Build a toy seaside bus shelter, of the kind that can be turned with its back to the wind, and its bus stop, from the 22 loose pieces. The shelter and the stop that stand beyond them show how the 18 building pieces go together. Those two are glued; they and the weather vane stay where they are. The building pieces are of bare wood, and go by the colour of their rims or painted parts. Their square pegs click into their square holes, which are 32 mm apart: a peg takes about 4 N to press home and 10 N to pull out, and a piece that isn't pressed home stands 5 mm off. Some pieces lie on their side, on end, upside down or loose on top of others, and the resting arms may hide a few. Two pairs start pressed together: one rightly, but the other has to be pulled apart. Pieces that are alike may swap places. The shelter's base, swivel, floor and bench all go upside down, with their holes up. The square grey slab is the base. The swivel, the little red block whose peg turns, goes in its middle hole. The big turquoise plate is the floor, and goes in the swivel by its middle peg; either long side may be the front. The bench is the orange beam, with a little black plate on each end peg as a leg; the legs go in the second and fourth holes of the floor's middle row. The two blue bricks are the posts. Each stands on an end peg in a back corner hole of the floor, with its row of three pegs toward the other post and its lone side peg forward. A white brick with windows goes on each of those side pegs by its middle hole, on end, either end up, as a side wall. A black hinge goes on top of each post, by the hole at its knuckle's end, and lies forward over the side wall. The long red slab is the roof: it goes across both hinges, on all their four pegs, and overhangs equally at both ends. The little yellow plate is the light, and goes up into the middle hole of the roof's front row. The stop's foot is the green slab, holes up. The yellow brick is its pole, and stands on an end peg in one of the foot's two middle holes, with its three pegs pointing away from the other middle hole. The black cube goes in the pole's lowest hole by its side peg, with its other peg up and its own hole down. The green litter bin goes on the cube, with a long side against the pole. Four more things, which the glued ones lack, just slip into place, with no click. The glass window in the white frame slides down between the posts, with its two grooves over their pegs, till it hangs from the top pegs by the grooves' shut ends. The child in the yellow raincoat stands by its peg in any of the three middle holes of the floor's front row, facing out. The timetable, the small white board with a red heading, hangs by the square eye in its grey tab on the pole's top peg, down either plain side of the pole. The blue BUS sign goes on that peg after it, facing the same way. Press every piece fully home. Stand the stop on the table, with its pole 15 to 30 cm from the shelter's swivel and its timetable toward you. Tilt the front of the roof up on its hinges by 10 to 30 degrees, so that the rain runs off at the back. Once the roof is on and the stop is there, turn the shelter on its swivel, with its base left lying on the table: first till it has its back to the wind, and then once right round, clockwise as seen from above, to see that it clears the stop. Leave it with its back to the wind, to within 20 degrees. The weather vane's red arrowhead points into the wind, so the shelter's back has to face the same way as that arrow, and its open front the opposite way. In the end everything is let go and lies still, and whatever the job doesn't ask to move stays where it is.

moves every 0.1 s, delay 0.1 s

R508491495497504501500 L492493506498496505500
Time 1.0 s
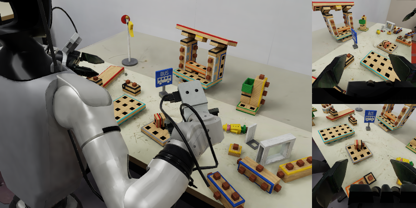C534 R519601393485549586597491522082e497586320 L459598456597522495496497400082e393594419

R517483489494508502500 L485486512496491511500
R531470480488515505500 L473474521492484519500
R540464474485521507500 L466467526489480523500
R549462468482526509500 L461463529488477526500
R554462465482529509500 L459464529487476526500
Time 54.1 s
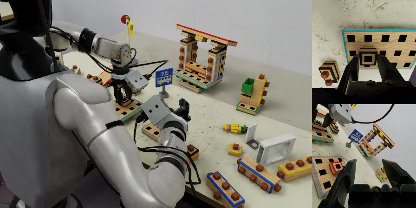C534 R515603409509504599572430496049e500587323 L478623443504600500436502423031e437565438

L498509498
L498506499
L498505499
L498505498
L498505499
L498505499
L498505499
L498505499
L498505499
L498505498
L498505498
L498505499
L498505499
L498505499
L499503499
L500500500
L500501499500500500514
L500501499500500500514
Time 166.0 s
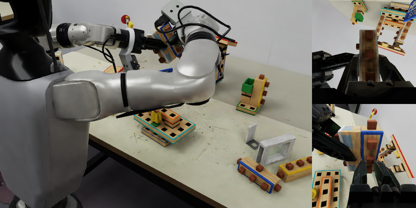C534 R515571440469549581575460553013e519555359 L507575440588532534455534583031e426569440

R487510496496494502490 L500491506501497496490
R488510496496494502490 L500491506501497496490
R487510496496494502490 L500491506501497496490
R487510496496494502490 L500491506501497496490
R487510496496494502490 L500492506501497496490
R493506498498497501490 L500496503500499498490
R500501500500500500490 L500501500499500500490
R499501500500500500514
R498502500499499500510
R498502500499499500507
R501502500
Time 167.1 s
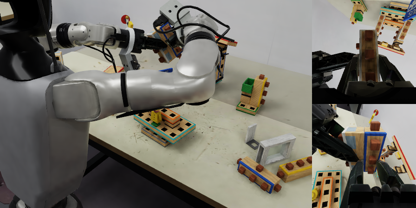C534 R514571440468549581574460554023e519555359 L507575440588532535455534582031e426569440

R500502499
R500502499
R504496491 L496509498499497504490
R508490483 L492519494498495509490
R513483478501500499500 L485535489497492518490
R514478478502500498500 L480547483496491524490
R518474488505501491527 L477552482498490529490
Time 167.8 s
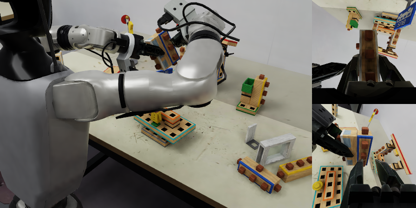C534 R517569435468551580574460555023e519554355 L505580439583540539447532579031e427569440

R523473498507503485527 L475552483500490530490
R524477501507504483515 L479547486503492526490
R521482500506504486500 L483541489504494521490
R513490499503503492500 L491532494503496513490
R508495499502502496500 L495527498503497507490
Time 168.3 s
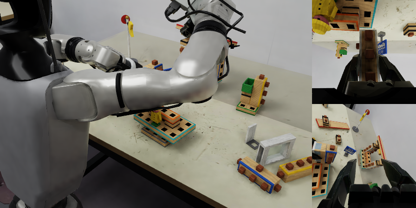C534 R524557433479548585566442549049e518551353 L497601430555568548430507571031e436573437

R504499499 L498515500502499503490e504500498
R503499499 L499508501e502496500
R504500499 L499503501
R503500499 L498505499
R503500500 L498503499
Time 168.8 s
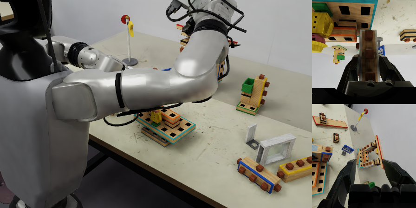C534 R525557433481548586565440548049e518550353 L497605430552569550428503569031e437574436

R502501500 L498502500
L499502500
hold
hold
hold
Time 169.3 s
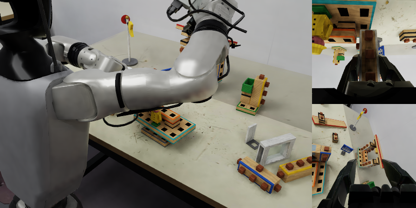C534 R526556433482547586565440547049e518550353 L496606430551570550428503570031e437574436

hold
L502501496
L505501493500502500490
L504501495
L501501500
hold
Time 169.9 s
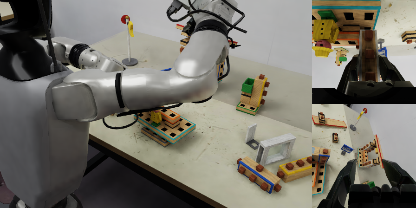C534 R526557433482547586565440547049e518550353 L497607428552570549430502571031e438574435

L501501501e502491501
Le503490501
L500502500
L499503500
L500502500
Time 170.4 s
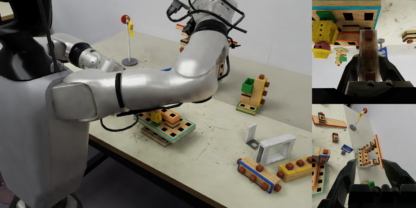C534 R526557433482547586565440547049e518550353 L497607428552570549430502571031e439572436

L500503500
L500503500e502495500
L501502500e502495500
hold
hold
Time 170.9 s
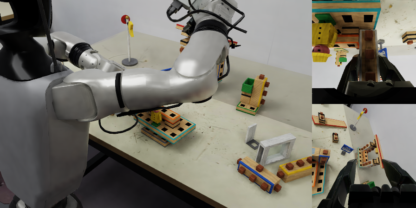C534 R526557433482547586565440547049e518550353 L497608428552570549430502571031e439571436

hold
hold
L500502500
L500505499499499501490
L499507499
L498509499499499502490
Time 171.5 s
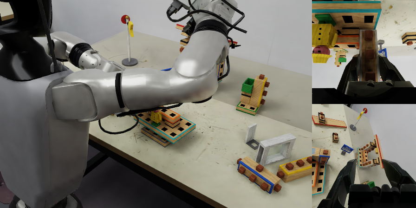C534 R526557433482547586565440547049e518550353 L497609428551570550429502570031e439571436

L498508498
L498506499
L498506499
L498506498
L498506498
L498505498
L498505498
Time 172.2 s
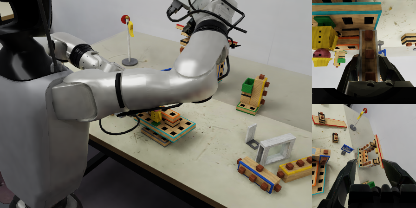C534 R526557433482547586565440547049e518550353 L497610429551570550428502570031e440572435

L498504498
L499503499
L499503499
L499502499
L499501499
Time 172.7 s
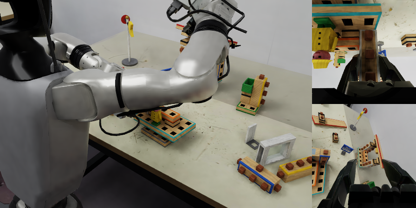C534 R526557433482547586565440547049e518550353 L497610428551570550428502570031e439572435

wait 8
L498502500499500499490
L497504500498500498490
L498503499
L499502498
L499502498
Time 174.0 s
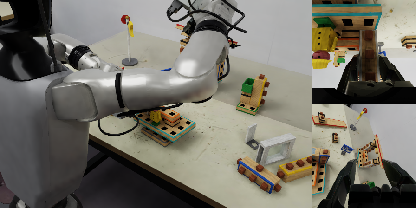C534 R526557433482547586565440547049e518550353 L497611429552570549428505569031e438573436

L499502498
L499502498
L499502498
L499502498
L499502498
L499502499
L499502499
L499502499
L499502498
L499502498
L499501499
L500501500500500500490
L500501499500500500514
L500501500500500500514
L499500501500499500511
L502495502
L502495502
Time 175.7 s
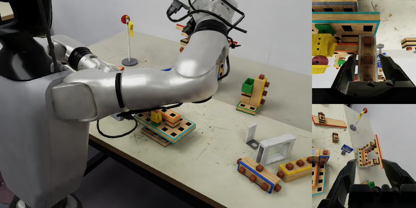C534 R526557433482547586565440547049e518550353 L496612428551571548429504570043e438574436

L502495502
L501495502
L495488496
L489481489
L484476483
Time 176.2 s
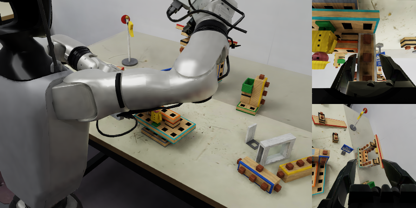C534 R526557433482547586565440547049e518550353 L495610427551571549428505569043e438573436

L482476482e501480503
L473482493492496497500e484481508
L463492505484491497500
L455500513480487497500
L456498513479488495500
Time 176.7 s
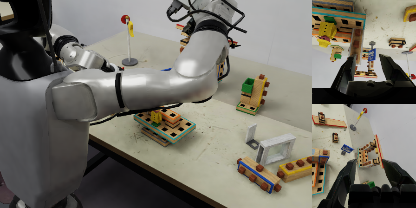C534 R526557433482547586565440547049e518550353 L483602426549574546422514562043e430566439

L456497516482488496500
L456497518483488497500
L455499523485488499500
L452501529486486501500
L452503537491486504500
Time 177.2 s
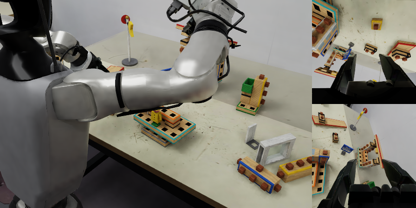C534 R526557433482547586565440547049e518550353 L464600437544581539412529538043e402560437

L453504544495486507500
L455506551502487509500
L454508556506486511500
L452510560512486512505
L450508563517485512505
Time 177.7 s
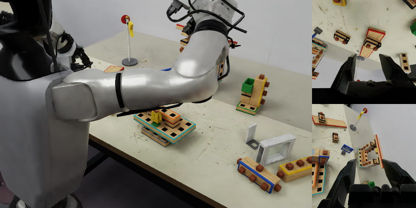C534 R526557433482547586565440547049e518550353 L443601460525584548403520515045e389553427

L447508561520485511500
L445507560521485510500
L444506556522485509500
L444505554523485508500
L450504547523488507500
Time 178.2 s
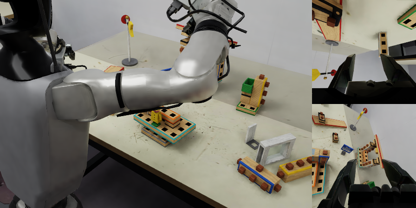C534 R526557433482547586565440547049e518550353 L422605486502569573400505497048e389556428

L456503542522490506500
L469504534514494505500
L480506528508496503500
L486504517503498503500e503512503
L488501507501498503500e499507500
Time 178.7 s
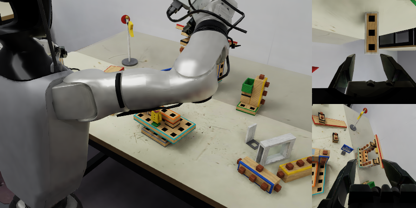C534 R526557433482547586565440547049e518550353 L411610501491552585401503488048e393562431

L493495504
L497493504
L494497502
L495498501
L495499501
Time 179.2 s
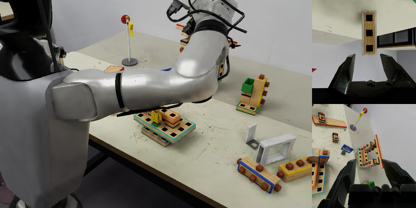C534 R526557433482547586565440547049e518550353 L410610502490552585401502487048e393564431

L496499500
L497500500
hold
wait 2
L498504507500499499500
L497509514500498499500
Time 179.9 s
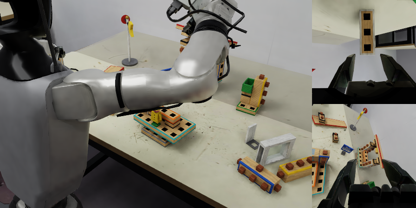C534 R526557433482547586565440547049e518550353 L409610502489551585401501487048e393565432

L496511519
L495509521
L495506517
L495505512
L497502507
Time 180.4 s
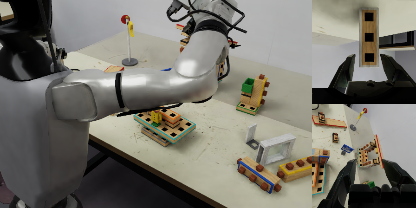C534 R526557433482547586565440547049e518550353 L408614510488551585401502485048e398570435

L499500503
L501499501500500500460
L502499500500501500460
L502499501500501500466
L502500501500501500469
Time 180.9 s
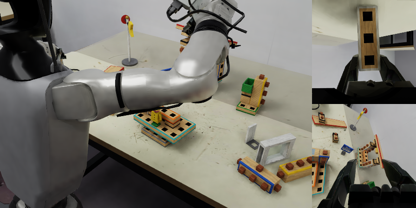C534 R526557433482547586565440547049e518550353 L407615511487551585401502484032e399571435

L501499501500500500469
L501500500500500500469
hold
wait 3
R491504492502498509500 L504489497500502498490
R482509484504495518500 L507478493500505497490
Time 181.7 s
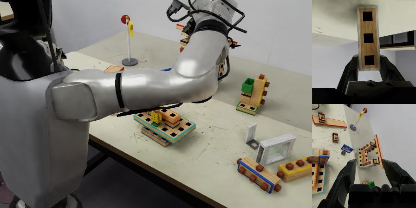C534 R526557432481547586566441547049e518551352 L408614511488551585401501485032e398569434

R465513474509490531500 L520471478500515492490
R452512468513486540500 L534470465500525488490
R444511463516484547500 L549472452500534483490
R442506462519484549500 L558475446500539481490
R446505461519485549500 L558475443500540481490
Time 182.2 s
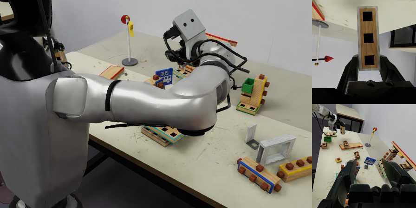C534 R511568418452520585582476552049e516556339 L416601498520550584402514516032e388557427

R451506460518486548500 L555475442501540482490
R459506465515488541500 L551476441501540484490
R465507470512490535500 L549476440502540485490
R472501485508494523500 L547476439503540487490
R476497496505496515500e498523499 L546476439503540488490
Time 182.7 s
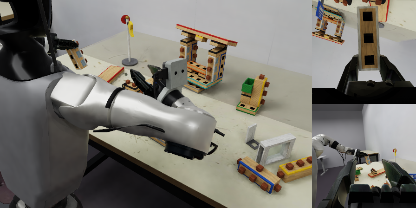C534 R493573404441470574575512565049e515564335 L435590476571536560430533563032e384548418

R484496500502498507500e498513498 L545474440504540489490
R491498500500498503500 L544473440504540490490
R496498500 L543473440505540491490
R497500499 L542474439505541492490
R497500498 L541474440506540494490
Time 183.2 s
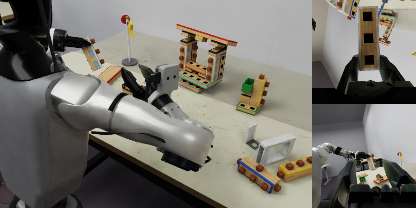C534 R488572404444459572572519567049e515570335 L456577448599517503491535593032e385548419

R497500498 L540474440507540495490
R498501499 L538474442508538496490
L535475446508536498490
L529479455508530499490
L525483463507525500490e541517527
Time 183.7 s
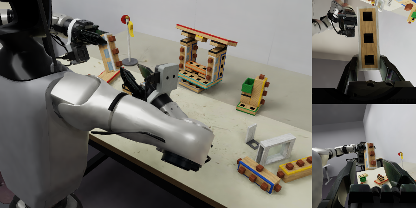C534 R487572404443459571571519568049e515569335 L474564422584511447550523583032e394557431

L518488474505518501490e535511519
L514488480504514501490
L507491490503507500490
L503496496501503500490
hold
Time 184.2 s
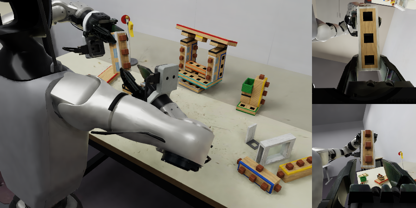C534 R487572404443459571571520568049e515569335 L481560412568516429569518570032e407560439

L499498498
L499497498
L499497498
L500497498
L500498499
hold
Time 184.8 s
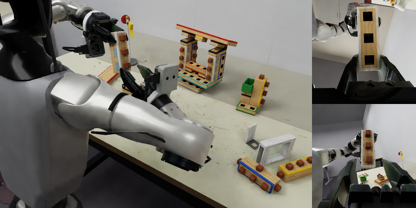C534 R487572404443459571571520568049e515570335 L481560412568517429569518570032e407560439

hold
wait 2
R494495506
R488491512501500500500
R484488516
R484488517
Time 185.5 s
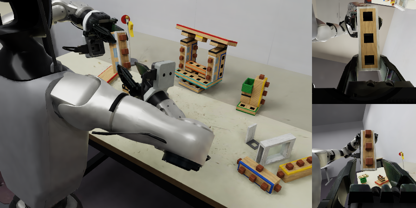C534 R486571406444459572571520568049e515570336 L481560412568517429569518570032e407560439

R487491514
R490493511
R495495506
R498496502
R499497500501500499460
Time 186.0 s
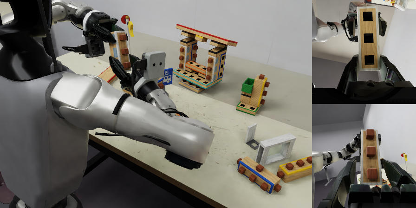C534 R481568411443459571571520568049e516573339 L481560412568516429569518570032e407560439

R500497500501500499460
R500497500501500499465
R500497501501500499469
R500497501501500499469
R500498501501500500469
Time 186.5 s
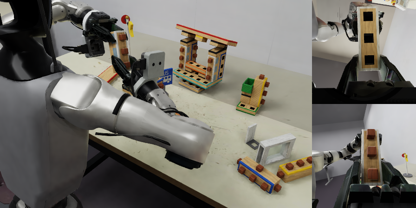C534 R480568411442459571570519568031e516573339 L481559412568516428569518570032e407560439

hold
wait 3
L500501500500500500514
L500501500500500500511
L500501499500500500508
hold
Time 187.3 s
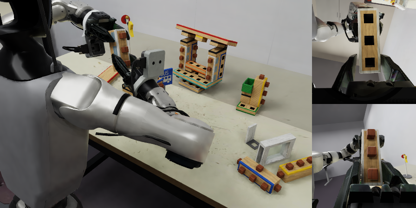C534 R480567412443459571571519568031e516573340 L481559412568516429569518570041e407560439

hold
hold
L493499508
L486498515
R511500495503507495490 L481495520
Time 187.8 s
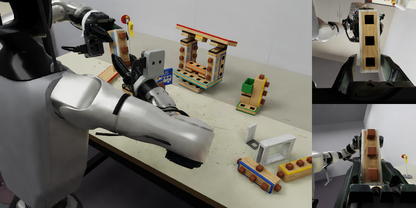C534 R480567412443459571571519568031e516573339 L480559413568516428569519570041e406560438

R522498491507513489490 L480493521501499501500
R537498486512526485490 L486486517501495505507
R546497483517534484490 L492481514501491509507
R549499480520542489490 L497477508500490510505
R548499479521545492490 L500480507498489510500
